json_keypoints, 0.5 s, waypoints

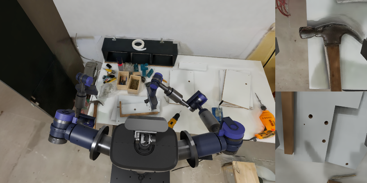R 367 -53 115, 1 0 -100, 96 29 1, 90. L 411 465 110, 1 0 -100, -4 -100 0, 90. Camera -189 19 1314, 49 3 -87, 7 -100 0
{"right": {"points": [366.7, -52.7, 235.2, 314.7, -68.7, 114.9, 419.9, -36.7, 115.5]}, "left": {"points": [409.6, 465.2, 229.9, 408.6, 409.9, 110.1, 412.9, 519.6, 109.7]}}

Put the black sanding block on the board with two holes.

{"right": {"points": [516.4, -47.5, 244.4, 470.5, -51.4, 120.7, 577.1, -25.7, 129.2]}, "left": {"points": [409.7, 464.9, 229.6, 408.5, 409.7, 109.8, 412.9, 519.4, 109.5]}}
